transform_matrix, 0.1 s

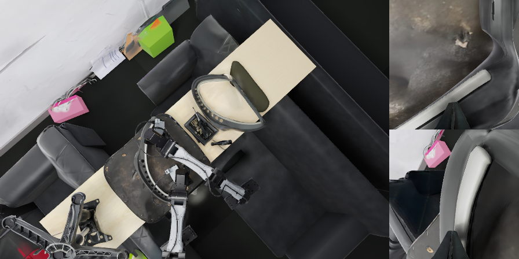R 581 -10 158, 57 30 -77, -53 -59 -62, 0. L 295 -27 122, 22 -21 -95, -5 -98 20, 0. Camera 373 -160 1466, 6 -5 -100, -60 -80 0
right matrix: 0.632 -0.527 0.568 0.581 -0.755 -0.586 0.296 -0.010 0.177 -0.616 -0.768 0.158; gripper: 0.000
left matrix: 0.974 -0.051 0.221 0.295 -0.004 -0.979 -0.206 -0.027 0.226 0.199 -0.953 0.122; gripper: 0.000

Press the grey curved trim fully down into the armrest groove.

right matrix: 0.628 -0.553 0.547 0.582 -0.762 -0.579 0.290 -0.012 0.157 -0.599 -0.785 0.143
left matrix: 0.977 -0.048 0.207 0.295 -0.007 -0.981 -0.194 -0.026 0.212 0.188 -0.959 0.117
